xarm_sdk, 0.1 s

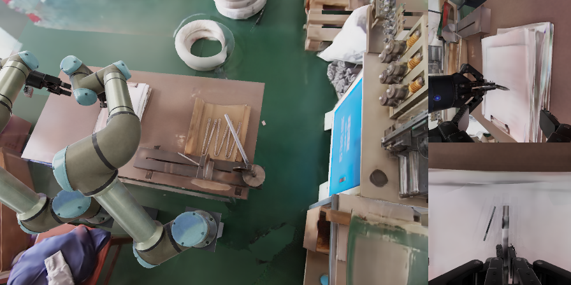R 494 288 92, 0 -9 -100, -100 -3 0, 9. L 485 471 182, 3 -81 -58, -2 58 -81, 87. Camera 40 -428 1130, 30 17 -94, 20 -97 -11
right.set_servo_cartesian([494.5, 288.4, 91.8, -179.9, -4.9, -88.1])
right.set_gripper_position(85)
left.set_servo_cartesian([485.1, 470.9, 182.2, -125.7, 0.1, -178.1])
left.set_gripper_position(845)

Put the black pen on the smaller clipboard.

right.set_servo_cartesian([493.4, 288.2, 88.9, -180.2, -5.2, -88.0])
right.set_gripper_position(0)
left.set_servo_cartesian([485.0, 471.0, 181.9, -125.7, 0.1, -178.1])
left.set_gripper_position(850)
